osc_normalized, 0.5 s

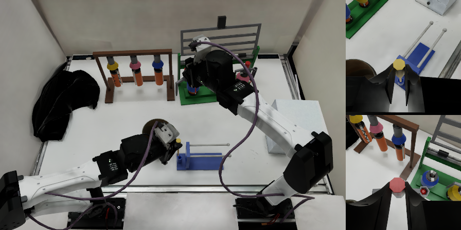R 399 -25 303, 79 54 -30, 56 -83 -3, 20. L 175 10 200, 57 -78 -25, -81 -59 0, 16. Camera -178 14 954, 52 1 -85, 0 -100 -2

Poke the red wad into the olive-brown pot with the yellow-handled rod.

[-0.277, 0.122, -0.039, 0.005, -0.002, 0.327, 0.83, -0.082, 0.343, 0.010, 0.017, 0.054, 0.028, 1.00]
